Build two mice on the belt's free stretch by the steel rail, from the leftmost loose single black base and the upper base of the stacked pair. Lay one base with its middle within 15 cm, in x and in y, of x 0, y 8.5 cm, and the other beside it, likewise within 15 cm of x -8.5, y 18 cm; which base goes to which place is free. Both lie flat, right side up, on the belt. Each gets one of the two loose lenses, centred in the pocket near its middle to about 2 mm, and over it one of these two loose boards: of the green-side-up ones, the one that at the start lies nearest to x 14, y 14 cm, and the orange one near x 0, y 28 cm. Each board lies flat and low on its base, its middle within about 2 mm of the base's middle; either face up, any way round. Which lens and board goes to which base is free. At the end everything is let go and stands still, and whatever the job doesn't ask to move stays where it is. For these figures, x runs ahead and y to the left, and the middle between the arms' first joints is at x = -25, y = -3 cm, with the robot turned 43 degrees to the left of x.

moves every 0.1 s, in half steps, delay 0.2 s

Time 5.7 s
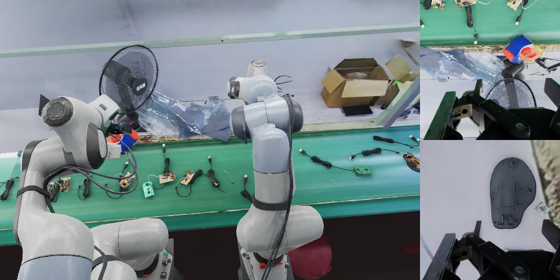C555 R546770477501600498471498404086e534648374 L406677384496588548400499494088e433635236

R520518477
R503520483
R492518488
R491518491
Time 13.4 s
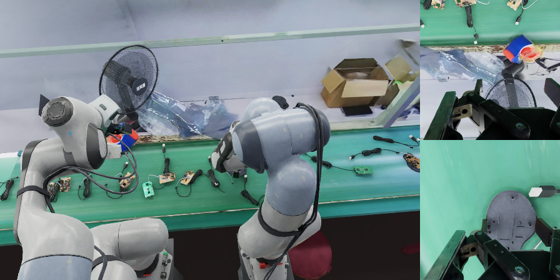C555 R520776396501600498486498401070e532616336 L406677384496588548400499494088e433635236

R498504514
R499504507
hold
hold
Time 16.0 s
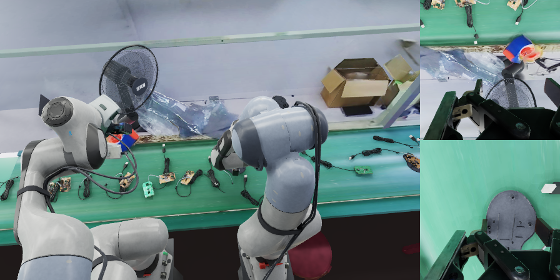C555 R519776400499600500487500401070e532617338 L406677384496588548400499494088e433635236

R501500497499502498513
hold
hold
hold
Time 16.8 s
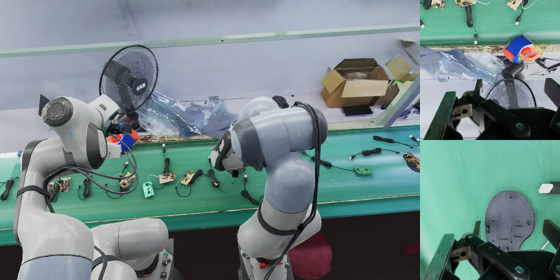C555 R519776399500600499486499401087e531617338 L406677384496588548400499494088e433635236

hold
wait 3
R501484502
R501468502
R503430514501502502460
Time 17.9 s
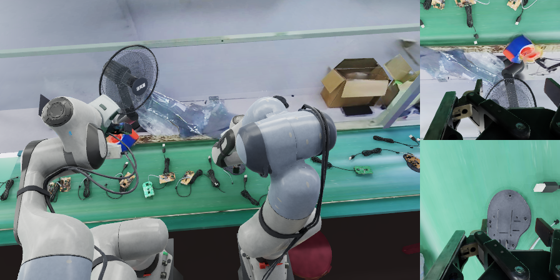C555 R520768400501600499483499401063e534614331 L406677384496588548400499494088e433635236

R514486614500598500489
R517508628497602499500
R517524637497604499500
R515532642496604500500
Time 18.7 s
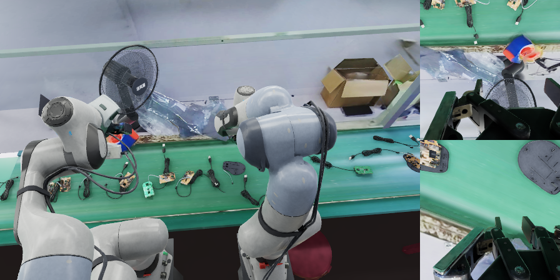C555 R525756428501600501409501459036e534616337 L406677384496588548400499494088e433635236

R504536639498602501500
R501546618499586503500
R499554597499570503500
R496566569499542503500
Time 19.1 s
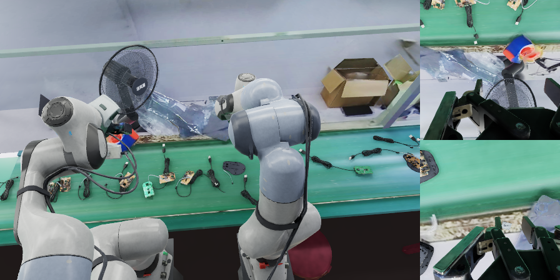C555 R527756445501600501401501511036e530623348 L406677384496588548400499494088e433635236

R496572551498522501500
R495568536498510501500
R495560530499506503500
R494550528
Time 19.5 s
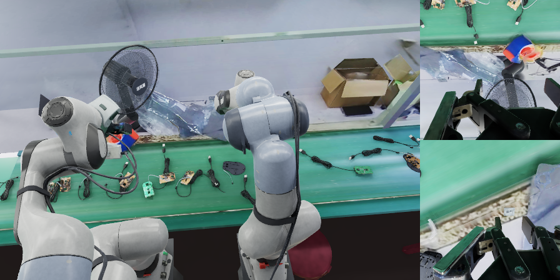C555 R528761453501600500406501533036e527628355 L406677384496588548400499494088e433635236

R495544525
R495538525
R494534523
R494532523
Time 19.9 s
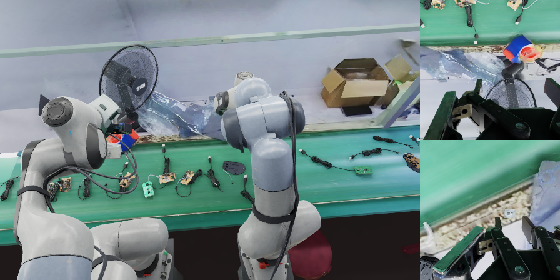C555 R528764453501600499406502535036e526631357 L406677384496588548400499494088e433635236

R494532523
R494532523
R495532522
R497532521
R499528516
R500518509
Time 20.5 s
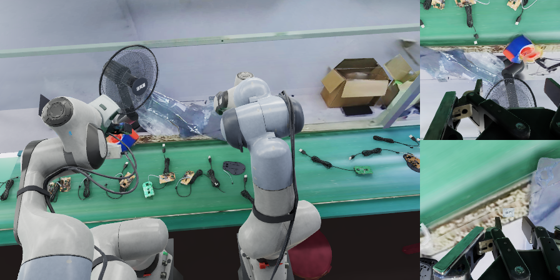C555 R527765455500600499407501536036e526632358 L406677384496588548400499494088e433635236

R500506504
R500496500
R501490497
R500488496
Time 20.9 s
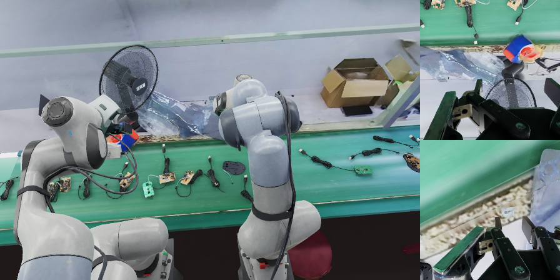C555 R527770457501600500407501536036e525635361 L406677384496588548400499494088e433635236

R498490492
R497492490
R497492490
R499494489
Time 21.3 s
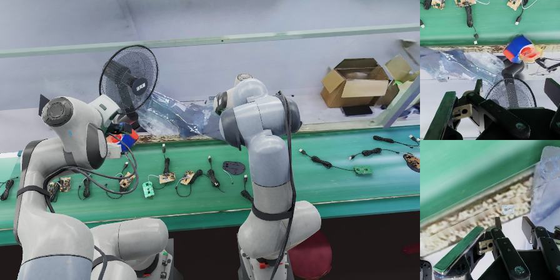C555 R527769458500600500406500535036e525635361 L406677384496588548400499494088e433635236

R501496488
R501498488
R501500488
R500500491
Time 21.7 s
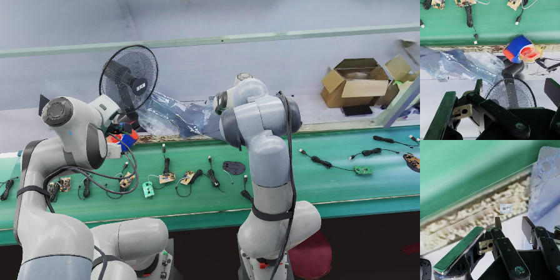C555 R527768458500600501406500535036e525634361 L406677384496588548400499494088e433635236

R500500496
hold
hold
hold
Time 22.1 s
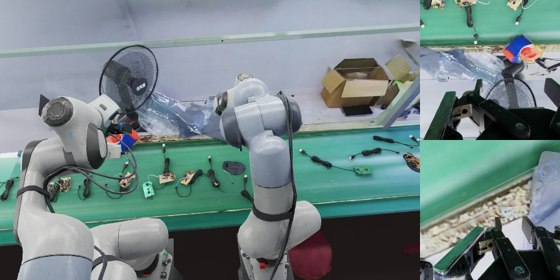C555 R527768456500600500406500535036e526634360 L406677384496588548400499494088e433635236

hold
R501510502499496498500
R499520503
R499528503499492498500
R502536504500492500500
R504538507502492499500
R506540513502494499500
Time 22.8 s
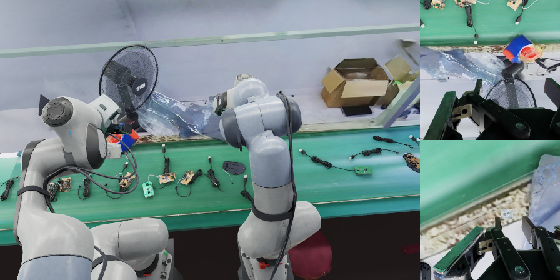C555 R526769455499600499406500533036e526634360 L406677384496588548400499494088e433635236

R505536515
R504532518
R503528519
R503524519
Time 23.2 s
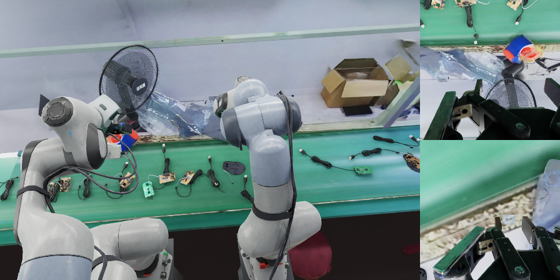C555 R527772454499600498405500531036e526635362 L406677384496588548400499494088e433635236

R504522521504498498500
R504520521
R504520521
R504520521
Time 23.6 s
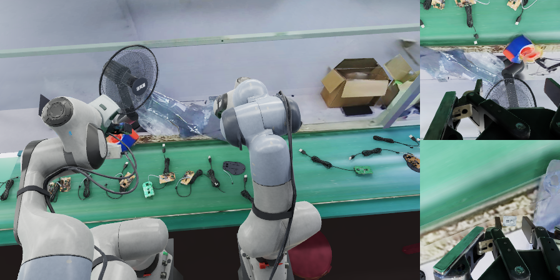C555 R527773454499600498405500530036e526635362 L406677384496588548400499494088e433635236

R504520521
R504520521
R504520521
R503520519
R501516511
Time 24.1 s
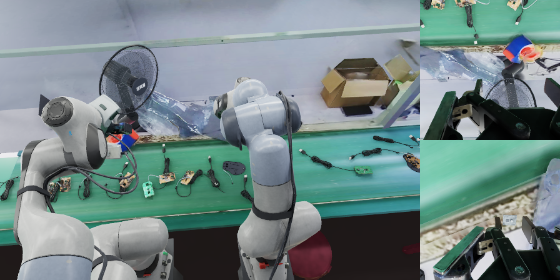C555 R527773455499600499405500530036e526636362 L406677384496588548400499494088e433635236

R499506507
R497496504
R497496499
R498496496
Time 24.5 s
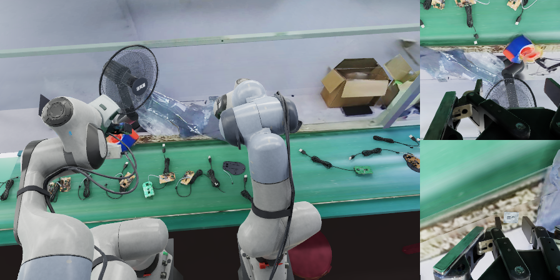C555 R527776457500600499404500529036e525638364 L406677384496588548400499494088e433635236

R498496496
R498496496500500500464
R498496496500500500464
R498496496500500500465
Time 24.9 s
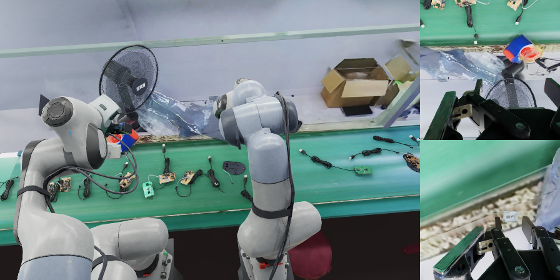C555 R527776457500600499404500529036e525638364 L406677384496588548400499494088e433635236

R504498494500500500481
R504498494500500500481
R504498494500500500481
R504498494
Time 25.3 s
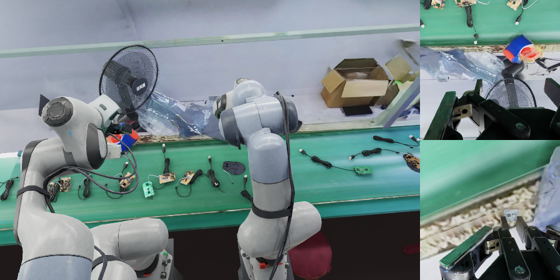C555 R527775457500600500404500529019e525638364 L406677384496588548400499494088e433635236

R504498494
R504498494
R504498494
R504498494
R504498494
R504498494
R502498495
R502498495
R500498496
R500498496
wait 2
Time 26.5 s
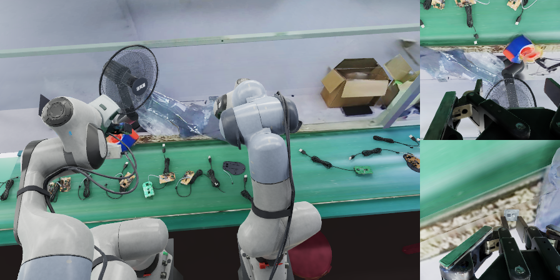C555 R527775457500600500404500530019e525638364 L406677384496588548400499494088e433635236

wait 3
R498482501
R498466501
R495428480
R492392457
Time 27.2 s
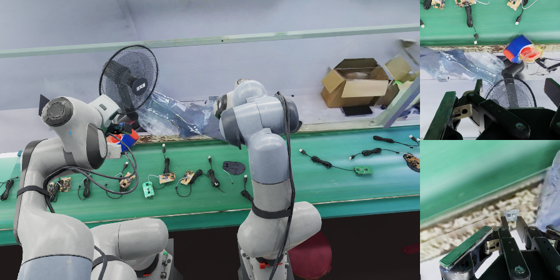C555 R527775456500600500404500530020e526637363 L406677384496588548400499494088e433635236

R484398401499494498490
R474418350498492496490
R468450310498492496490
R466474293499494498490
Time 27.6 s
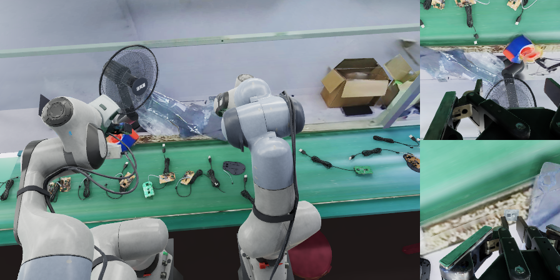C555 R526765451499600500404499528020e527630356 L406677384496588548400499494088e433635236

R467488295501494497490
R471490302504494498490
R477508346505496497490
R481522385506498499490
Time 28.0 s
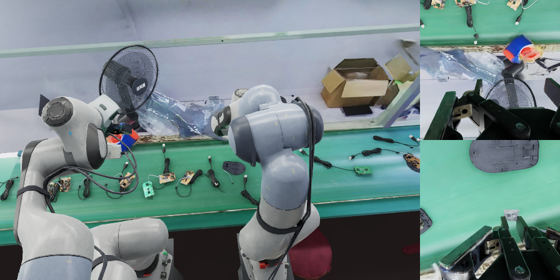C555 R521763422499600497402500522020e530618339 L406677384496588548400499494088e433635236

R489532436
R493538477
R493532504
R489526519
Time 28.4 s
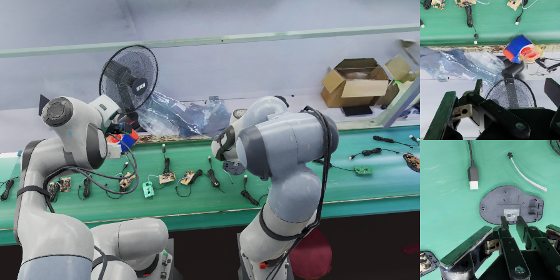C555 R520767402499600498402500519019e533614330 L406677384496588548400499494088e433635236

R489522523
R490520525
R490514525
R488508526
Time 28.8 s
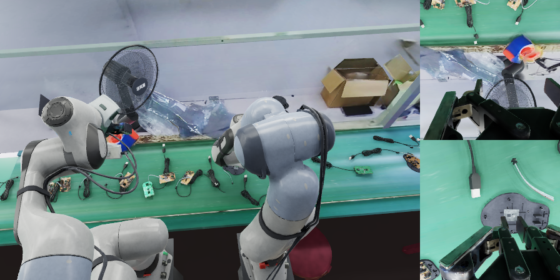C555 R520770400500600499402500519019e532614332 L406677384496588548400499494088e433635236

R489506528
R489504528
R489504528
R490504525
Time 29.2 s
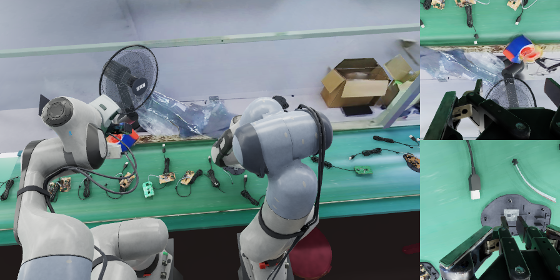C555 R520771400500600499402500520019e532615333 L406677384496588548400499494088e433635236

R495504521
R498504514
R501502506
hold
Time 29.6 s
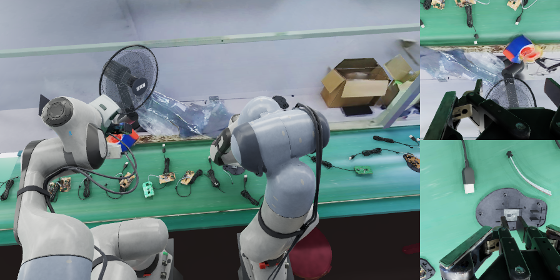C555 R518771403500600500402500520019e531615334 L406677384496588548400499494088e433635236

hold
R500496496
R500496496
R500496496
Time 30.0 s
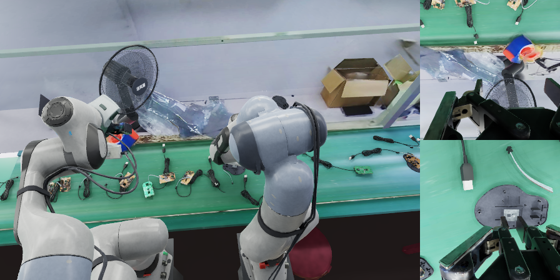C555 R518772404500600500402500520019e530616335 L406677384496588548400499494088e433635236

R500496496
R500496496
R500496496
R500496496
R500496496
R500496496
R500496496
R500496496
R500496496
R500496496
R500496496
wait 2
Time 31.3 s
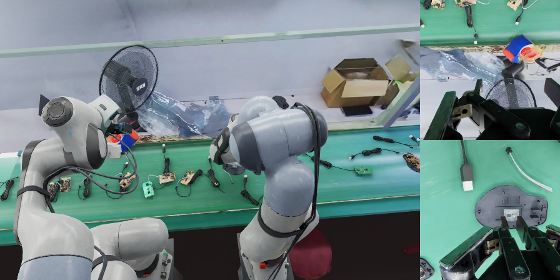C555 R518771404500600500402500521019e530616335 L406677384496588548400499494088e433635236

hold
hold
hold
hold
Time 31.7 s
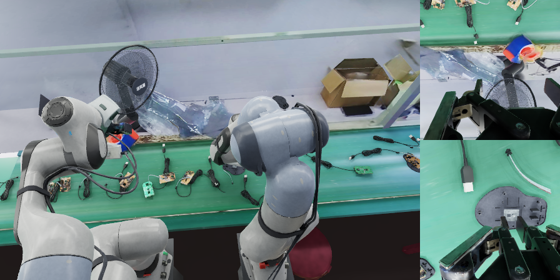C555 R518771403500600500402500521019e531615334 L406677384496588548400499494088e433635236

R501506502500498500490
R502508504500496500490
R502512504500494500490
R503514505500492500490
R503516505500490500490
R504518507500490500490
R504520507499492498490
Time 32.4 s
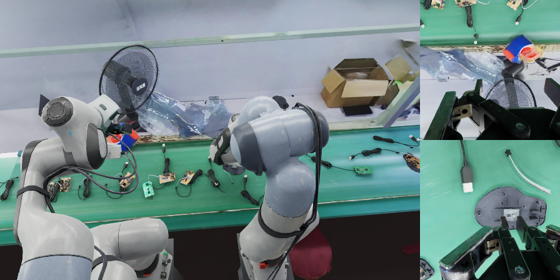C555 R518771403500600500402500520019e531615334 L406677384496588548400499494088e433635236

R504520507499494498490
R504520507499494498490
R504520507499494498490
R504518507500494500490
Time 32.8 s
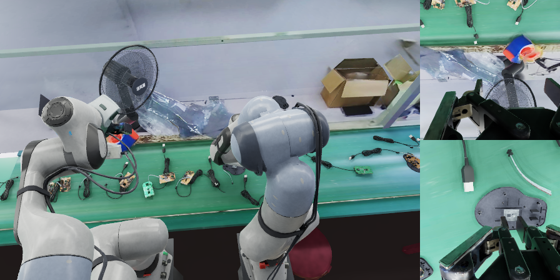C555 R518771403500600500402500519019e531616334 L406677384496588548400499494088e433635236

R504518507500494500490
R503516510
R502514513
R500508513
R499504512
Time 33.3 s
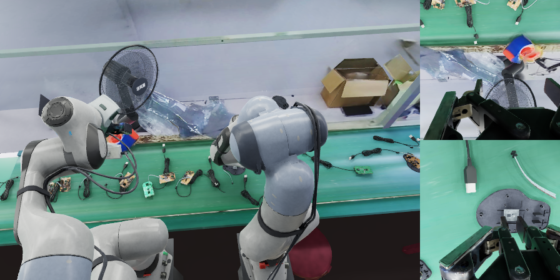C555 R519773403500600499401500516019e530616336 L406677384496588548400499494088e433635236

R497498508
R497496504
R498496501
R499496498
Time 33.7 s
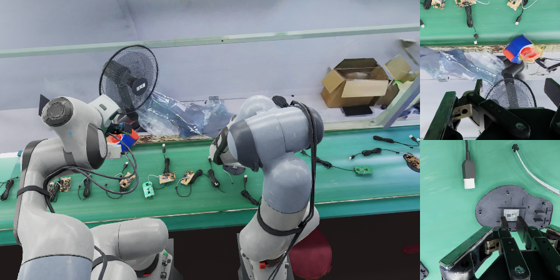C555 R519774404500600500401500516019e529617338 L406677384496588548400499494088e433635236

R500496496
R500496496
R500496496
R500496496
R500496496
R500496496
R500496496
R500496496
R500496496
R500496496
R500496496
R500496496
R500498496
R500498496
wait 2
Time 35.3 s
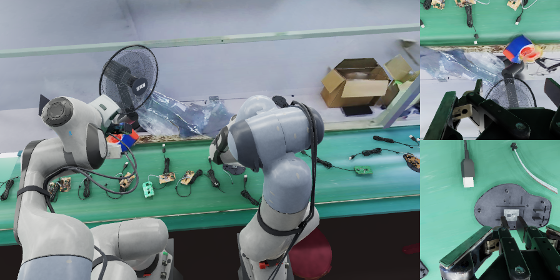C555 R519774404500600500401500516019e529617337 L406677384496588548400499494088e433635236

hold
hold
hold
R501500502499500498514
R501500502499500498514
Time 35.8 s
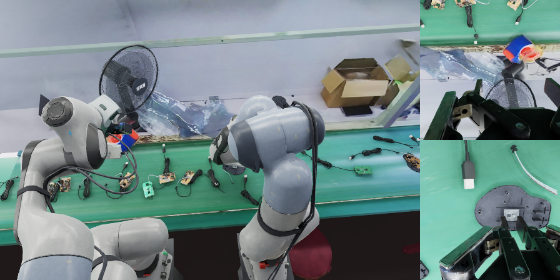C555 R519774404500600500401500516019e529617337 L406677384496588548400499494088e433635236

R501500502500500500514
R501500502502500499508
hold
hold
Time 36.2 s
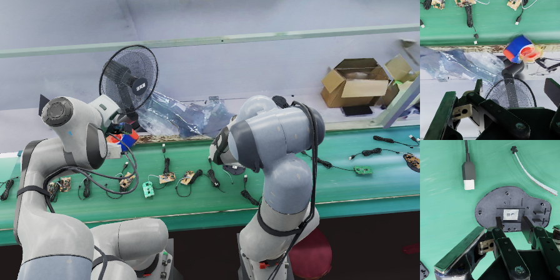C555 R519774404500600499401500516033e529617337 L406677384496588548400499494088e433635236

hold
hold
hold
hold
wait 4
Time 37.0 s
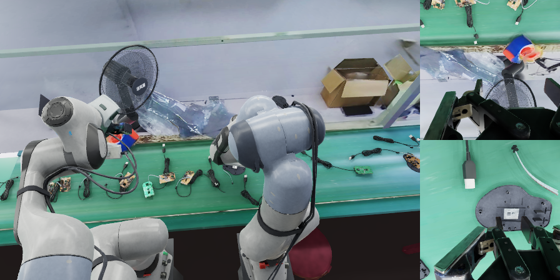C555 R519773404500600500401500516033e530617337 L406677384496588548400499494088e433635236

hold
R499488498
R500472500
R519436488498506501526
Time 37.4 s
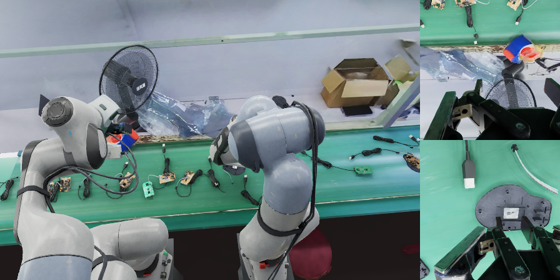C555 R519773404500600500401500516033e530616336 L406677384496588548400499494088e433635236

R536406473498512501526
R581412442496530502525
R615428416497546504512
R642456394498558505500
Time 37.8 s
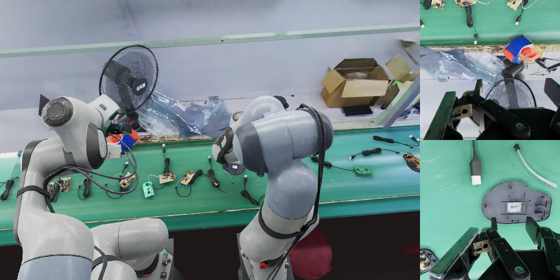C555 R522767404502600501402502520053e534614331 L406677384496588548400499494088e433635236

R655478385498562505500
R655488389499562503500
R650488398501560502500
R625490420501552502500
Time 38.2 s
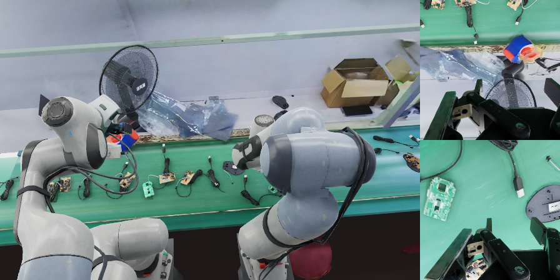C555 R542761391501600500411501546059e546610315 L406677384496588548400499494088e433635236

R605492437501544502500
R572502460501530502500
R550512475500520500500
R530518489502510499500
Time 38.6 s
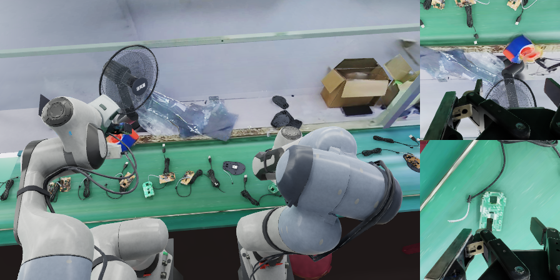C555 R561762378500600500426500567059e551610303 L406677384496588548400499494088e433635236

R521520498
R519520502
R521520503
R522516505496502496500
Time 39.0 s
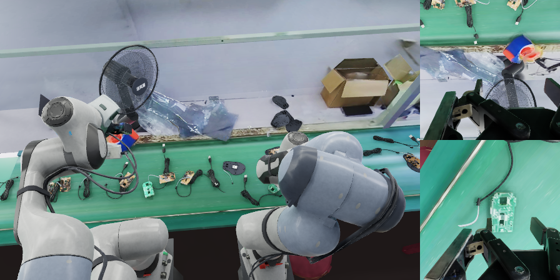C555 R563763375498600501430498571059e552610302 L406677384496588548400499494088e433635236

R522514505496502496500
R522510505
R521508507
R522506509
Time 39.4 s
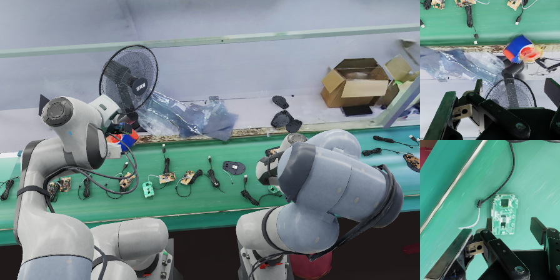C555 R563764374498600501430498571059e552610304 L406677384496588548400499494088e433635236

R522506509
R522506509
R518506509
R513504507
R504502504
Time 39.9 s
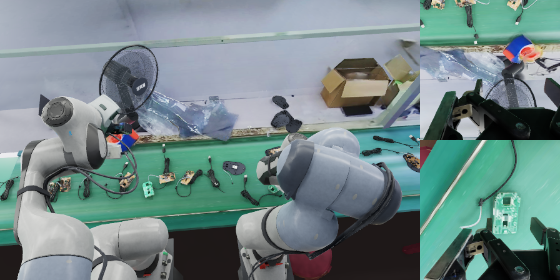C555 R565765375499600501430499572059e551610305 L406677384496588548400499494088e433635236

hold
hold
R497496499
R497496499
